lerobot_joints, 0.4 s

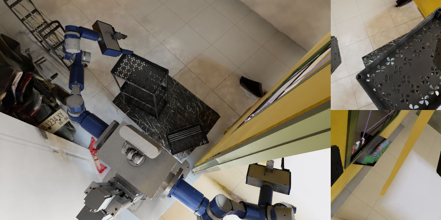R joints -41 29 138 -143 107 137 18, 342 -463 685, 80 2 -60, 31 -87 38, 86. L joints -157 -45 103 -126 -81 118 -24, 417 402 714, 57 -29 -77, -54 -84 -9, 86. Camera -4 -144 1664, 25 18 -95, 58 -81 0
{"right_j1.pos": -41.1, "right_j2.pos": 29.3, "right_j3.pos": 138.3, "right_j4.pos": -143.2, "right_j5.pos": 107.2, "right_j6.pos": 137.4, "right_j7.pos": 17.7, "right_grip.pos": 100, "left_j1.pos": -157.4, "left_j2.pos": -45.3, "left_j3.pos": 103.2, "left_j4.pos": -126.0, "left_j5.pos": -81.0, "left_j6.pos": 117.6, "left_j7.pos": -24.1, "left_grip.pos": 100}

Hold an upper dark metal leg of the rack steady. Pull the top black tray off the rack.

{"right_j1.pos": -41.1, "right_j2.pos": 29.3, "right_j3.pos": 138.3, "right_j4.pos": -143.2, "right_j5.pos": 107.2, "right_j6.pos": 137.4, "right_j7.pos": 17.7, "right_grip.pos": 100, "left_j1.pos": -158.0, "left_j2.pos": -39.2, "left_j3.pos": 102.8, "left_j4.pos": -124.7, "left_j5.pos": -92.0, "left_j6.pos": 115.3, "left_j7.pos": -24.3, "left_grip.pos": 100}
